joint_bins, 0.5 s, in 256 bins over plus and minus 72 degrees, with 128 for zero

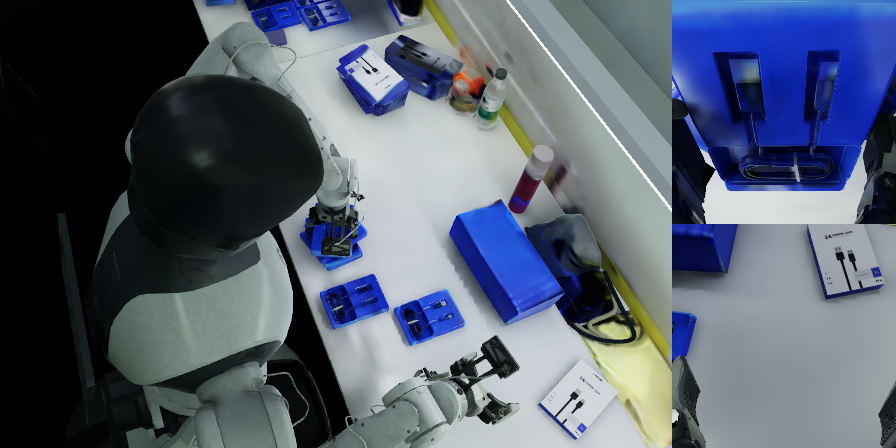R joints -89 -74 91 -127 -75 1 64, 458 -250 219, 82 10 -57, 14 -99 2, 120. L joints -5 -38 39 -107 57 -38 -36, 318 265 55, 0 0 -100, -91 40 0, 103. Camera 56 -435 1348, 18 47 -86, 94 -35 0

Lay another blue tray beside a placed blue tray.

128 128 128 128 128 128 128 255 127 129 128 127 127 128 127 196
